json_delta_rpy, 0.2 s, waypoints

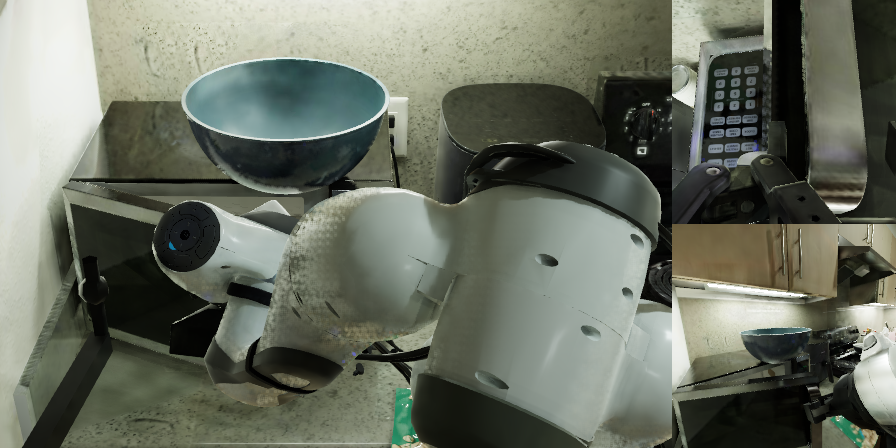R 327 271 231, 70 -19 -68, 26 97 0, 53. Camera -675 237 928, 86 -5 -51, -5 -100 0

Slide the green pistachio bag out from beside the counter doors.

{"arm": {"position": {"x": -37.9, "y": -2.6, "z": 4.9}, "rotation": {"roll": 8.2, "pitch": 15.9, "yaw": -7.0}, "grip": 0.14}}
